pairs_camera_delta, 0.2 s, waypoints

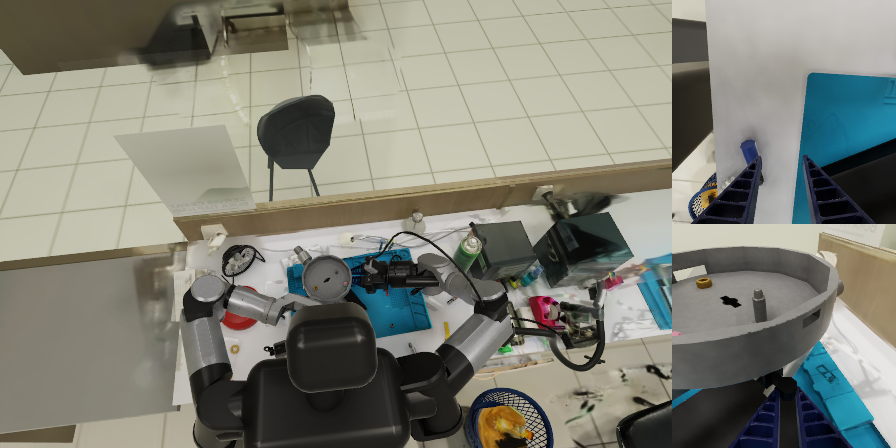R 30 174 1280, -95 5 31, 12 -86 50, 15. L -74 402 1201, -6 53 84, -23 -83 50, 36. Camera 1323, -2 -51 -86

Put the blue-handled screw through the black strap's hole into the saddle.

R: position x=+0 y=+0 z=+0 rotation rx=+0.0 ry=+0.1 rz=+0.0 grip=-15 | L: position x=+13 y=+13 z=+1 rotation rx=+0.1 ry=-1.9 rz=-1.9 grip=+1
